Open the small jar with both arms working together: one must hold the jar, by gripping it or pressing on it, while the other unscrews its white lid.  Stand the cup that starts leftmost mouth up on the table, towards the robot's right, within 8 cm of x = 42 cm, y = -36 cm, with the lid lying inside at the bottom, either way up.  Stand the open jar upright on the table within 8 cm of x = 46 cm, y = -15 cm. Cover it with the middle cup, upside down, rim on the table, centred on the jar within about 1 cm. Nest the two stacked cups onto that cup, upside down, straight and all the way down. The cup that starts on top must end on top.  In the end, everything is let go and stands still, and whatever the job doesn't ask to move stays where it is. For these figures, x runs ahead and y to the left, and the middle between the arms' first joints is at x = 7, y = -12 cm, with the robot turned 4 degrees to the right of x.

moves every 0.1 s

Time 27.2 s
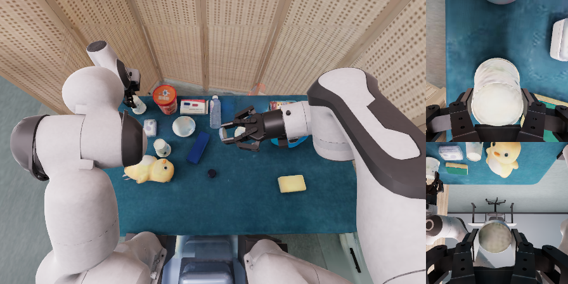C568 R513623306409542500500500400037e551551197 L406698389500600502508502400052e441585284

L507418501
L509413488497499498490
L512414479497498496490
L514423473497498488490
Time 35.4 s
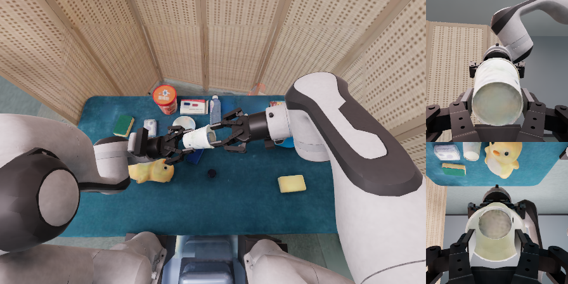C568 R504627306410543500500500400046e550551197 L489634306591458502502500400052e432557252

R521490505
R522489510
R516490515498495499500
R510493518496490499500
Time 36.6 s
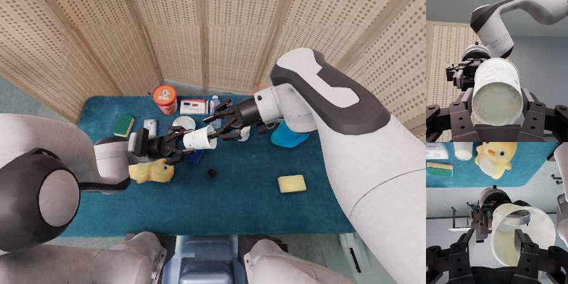C568 R499629313411543484514493401046e555550215 L490634306591458501501500400052e432557252

R501501502500500500460
R505500504500500501460
R505499504500500501460
R505499503500500501467
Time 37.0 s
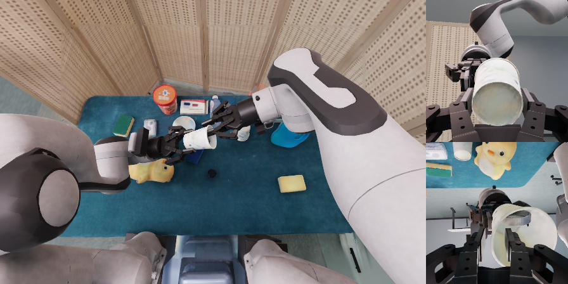C568 R499629313412544484514493401020e555550215 L490634306591458501501500400052e432557252

R505499503500500501476
R504499503500500501485
R503499502500500501494 L499500501500500500528
R503499502500500501494 L499500501500500500528
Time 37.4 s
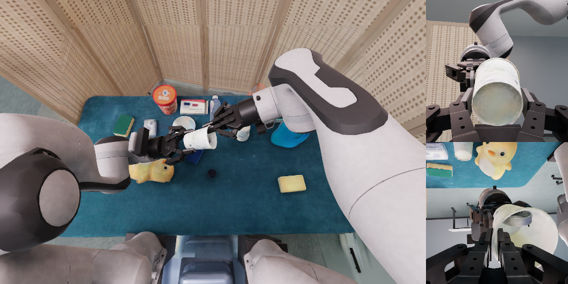C568 R499629313411544484514493401006e555550215 L490634306591458500500500400056e432558252

R503499502500500501494 L499500501500500500528
R502498502500499501495 L499501501500499500521
R514503499501499500495 L491508502504502505511
R525508497501498500495 L484515503508505509500
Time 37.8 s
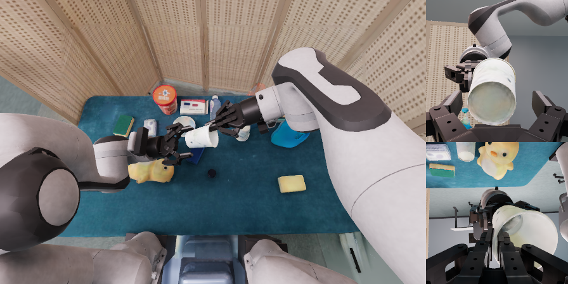C568 R501629315411543486513493401005e555550216 L489634305591459499499501400080e432558252

R534512495501498495495 L479519505513508515500
R538515494500498489495 L477522507516509518500
R533519493500498485495 L478523508518509520500
R527520492500497483495 L480522508519510520500
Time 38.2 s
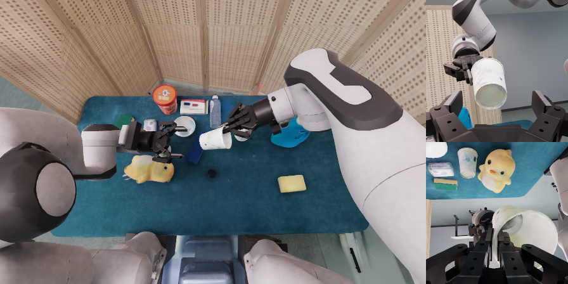C568 R511633315414548486512492401005e557550216 L482638306595472487490512401080e430558253

R523524493500498481495 L482522508519510520500
R521526494500499480495 L483522508519510520500
R521528495501500479495 L484522509519510520500
R520528494501500479495 L485522510519511520500
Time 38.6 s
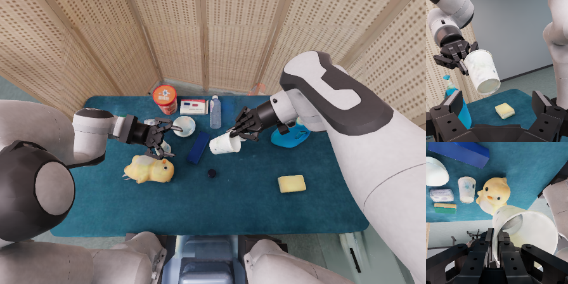C568 R519641314424563483513490401005e556550216 L476646308596497472474527407080e430558253

R520529493501501479495 L485522510519511520500
R520530492501501478495 L486521510520511520500
R521531491501501478495 L488520510520511520500
R522531491501501478495 L488519510520511520500
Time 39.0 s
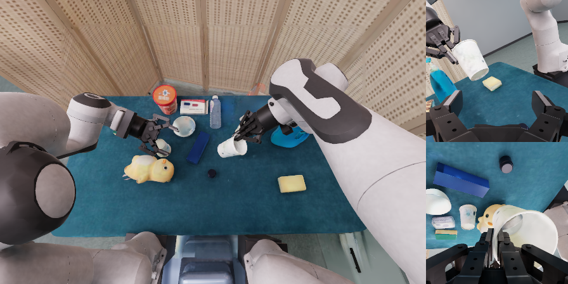C568 R525650314436575483511487401005e556550216 L470653311591521463458535417080e430558252

R523530491501501479495 L488519510520511520500
R523529491501501479495 L488519510520511520500
R524529491502501479495 L488518509520511519500
R524529492502501478495 L488518509520512519500
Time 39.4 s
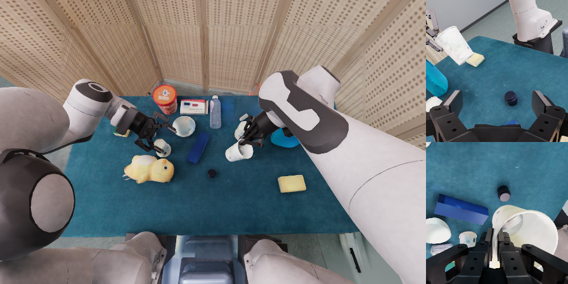C568 R531657313448584483509485401005e555550217 L466658314581542459443539427080e431556250

R524529492502501478495 L488518509520512519500
R524529492502501478495 L488517510520512519500
R524529493502500479495 L488517510520511519500
R524529494502500479495 L488516509520511519500
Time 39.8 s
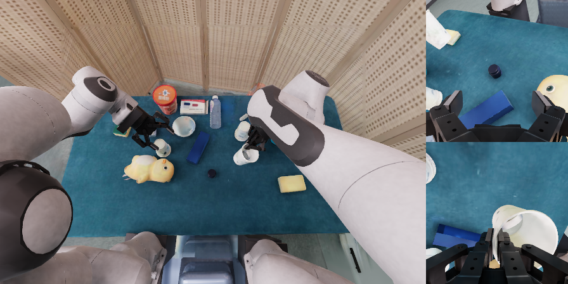C568 R538665312465592483506484401005e554550217 L460665317566563459428537442080e433555246

R524530495502500479495 L489517508520511518500
R524530496502501480495 L489517506520512518500
R523531496502501480495 L489517505520512518500
R523530496502500480495 L489517504520512518500
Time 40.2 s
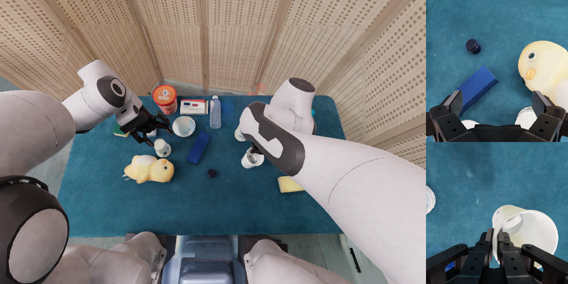C568 R546674310485597483503483401005e554551219 L454671321544583466414530459080e434554242

R524532497502500482495 L489517504520512517500
R524533497502500485495 L488517503520511517500
R523538498502500490495 L488516503520511517500
R521543498502500494495 L488516503520511517500
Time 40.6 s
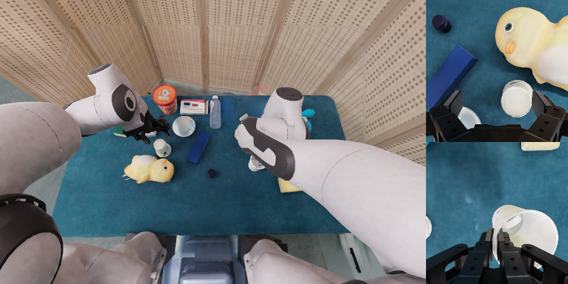C568 R553684309497598483501483401005e556552224 L448678325524595478405519476080e434553238

R515545499502500496495 L491514503518510517500
R509542499502500497495 L494512502517508515500
R504537500 L497510501514506512500
R501524501 L500505498510503507500
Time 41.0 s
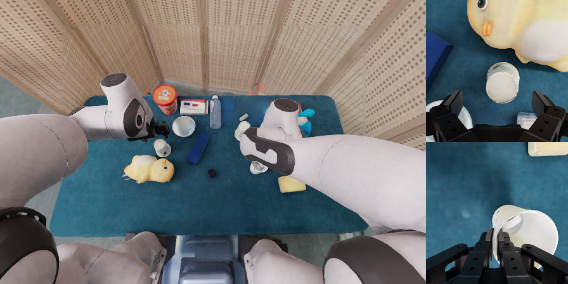C568 R556696309498598482500482402005e560554233 L444683327507599490401506488080e435552236

R501514501 L501507498508501505500
R501506502502499498495 L501508498507500503500
R502502502503499498495 L502510499506500503500
R502501503503500498495 L502510499505500502500
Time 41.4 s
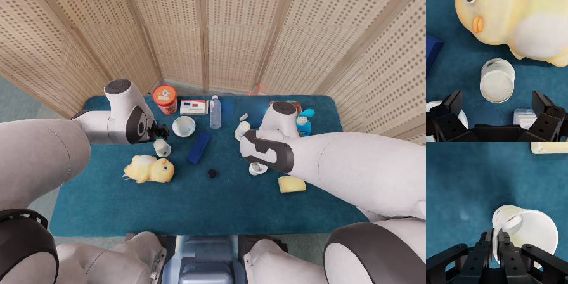C568 R555699309498598482500482402005e561554235 L443685327503600495400503491080e435552236

R502501503503500498495 L503510500505499502500
R501502502503500498495 L503511501505499502500
R501503502502499498495 L503511501504499502500
R501503501502499498495 L503512501504499502500
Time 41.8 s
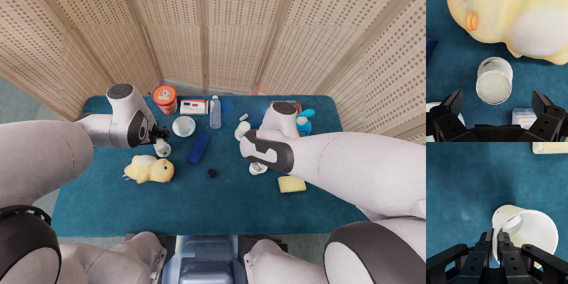C568 R556699309498598482500482402005e561555236 L442687327502600497400501492080e435552237

R501503501502499498495 L504509501504499501500
R501502502503500498495 L504507501503499501500
R501501502503500498495 L505504500503498501500
R501501502503500498495 L505502500503498500500
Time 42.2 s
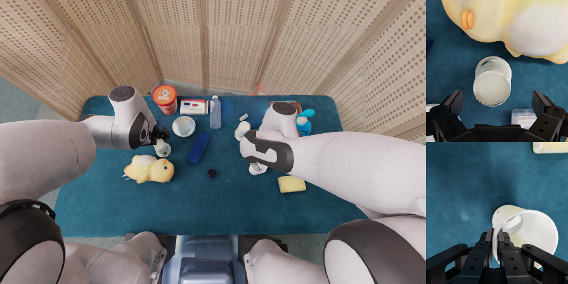C568 R556699309498598482500482402005e561555236 L442689327500600498400500493080e435553238

R501500502503499498495 L506501500503498500500
R501500500502499498495 L506501500502498500500
L506501499
L504500499
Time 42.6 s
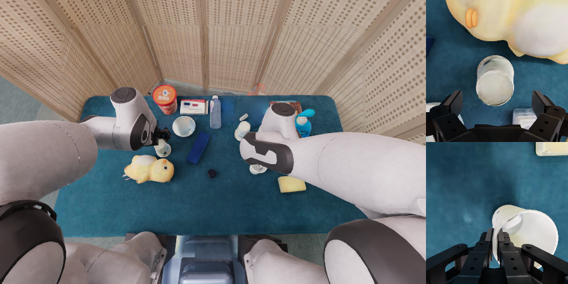C568 R556700309499599484500484401005e561555236 L443690327500600499400500491080e436553238

hold
hold
R499498500 L498499499
R499498500 L498499499
R499498500 L498499499
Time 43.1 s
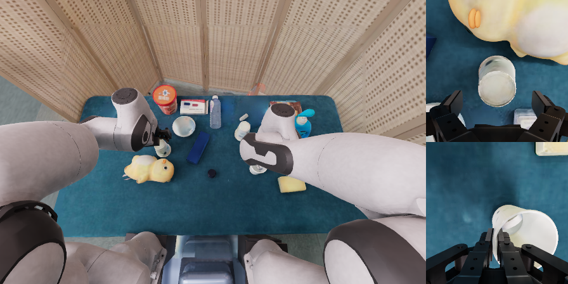C568 R556700309500599484500484401005e561555236 L443690327500600500400500491080e436553238

L498499500
hold
hold
hold
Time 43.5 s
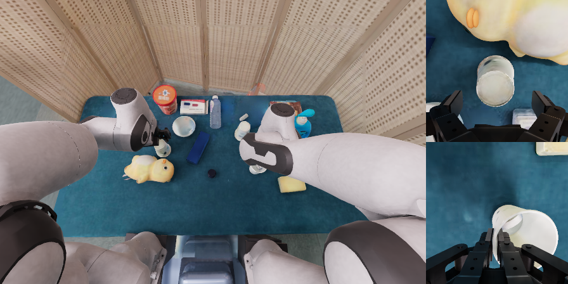C568 R556699309500599485501485401005e561555236 L443690327500600500400500491080e436553238

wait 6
R500495500
R500490500
R498488499502500492495
R496487497504500485495
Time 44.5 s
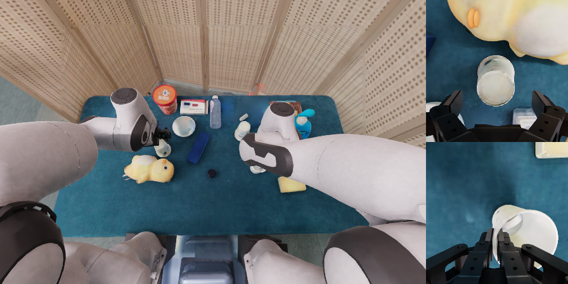C568 R556698310504599486500486401005e560554234 L443690327500600500400500491080e436552238

R493487495506500479495
R490488494508500476495
R491488494508501475495
R493488494508501475495
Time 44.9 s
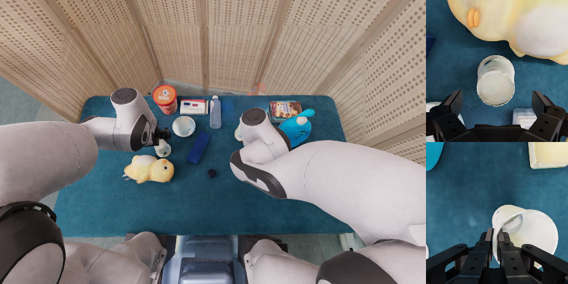C568 R554695309528596494498494400005e556553230 L443690327500600500400500491080e436552238

R496490496506501483495
R499493499503501490495
R504498501498501503495
R509501502494501513495
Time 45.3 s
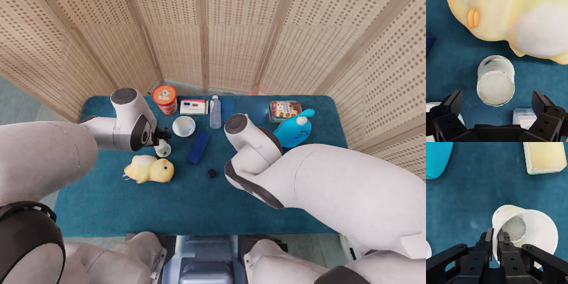C568 R552693308536593497497498400005e555553229 L443690327500600500400500491080e436552238

R510504502492501521495
R511505505491500526495
R511506506492499527495
R509506507492498527495
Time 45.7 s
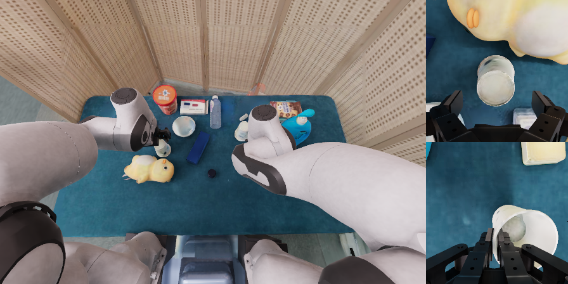C568 R555694307514598488497488401005e557553229 L443690327500600500400500491080e436552238

R505508507495498520495
R501511508497498513495
R498514507498498507495
R495516507499498505495
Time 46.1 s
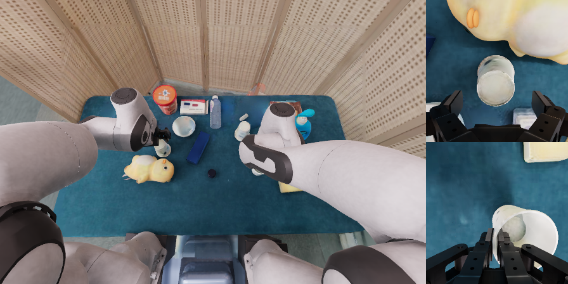C568 R557695307504599485498485401005e558553230 L443690327500600500400500491080e436552238

R495516508499499505495
R496514509499499504495
R497511509500499504495
R498509509500499504495
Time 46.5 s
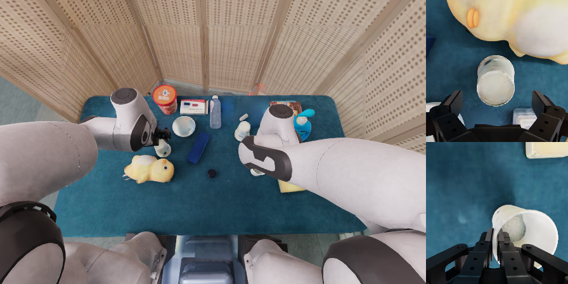C568 R556698307503599484499484401005e559553233 L443690327500600500400500491080e436552238

R498507509500499503495
R499506509500499503495
R499506509500499503495
R499506508500499503495
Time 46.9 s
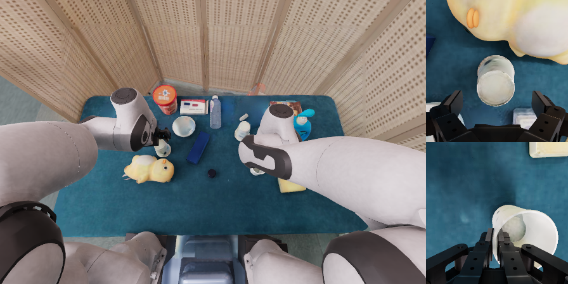C568 R556698308502599485499485401005e560554234 L443690327500600500400500491080e436552238

R499505505
R499503502
hold
hold
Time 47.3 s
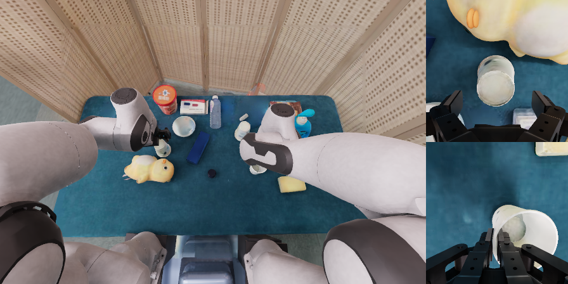C568 R556700309500599484500484401005e561555236 L443690327500600500400500491080e436552238

R499498499
R499498499
R499498499
R499498499
R499498499
R500498499
R500498499
R501498499
R501498499
R501498499
R500499498
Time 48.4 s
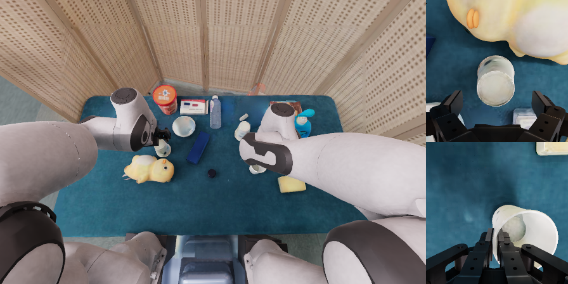C568 R556699310500599485500485401005e561555236 L443690327500600500400500491080e436552238

R500500498
R500500497
R500501497
R500500498
hold
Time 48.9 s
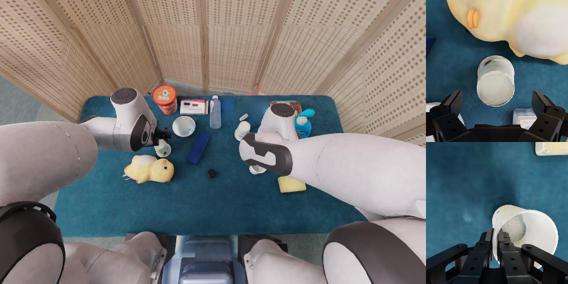C568 R556699309500599485500485401005e561554235 L443690327500600500400500491080e436552238

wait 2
R500494500
R500488499
R498487500502500508495
R496487499504499515495
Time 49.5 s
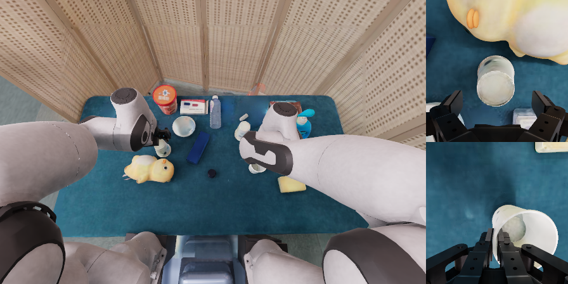C568 R554697310495599486499486401005e560554233 L443690327500600500400500491080e436552238

R497488499506498521495
R500490500507498523495
R503492501508498524495
R502493501508498524495
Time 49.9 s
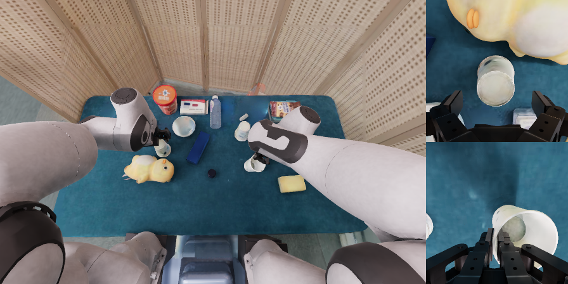C568 R552694310472596494501494400005e560553230 L443690327500600500400500491080e436552238

R500493501508498524495
R498492501508498525495
R497492502508497525495
R497491502508497526495
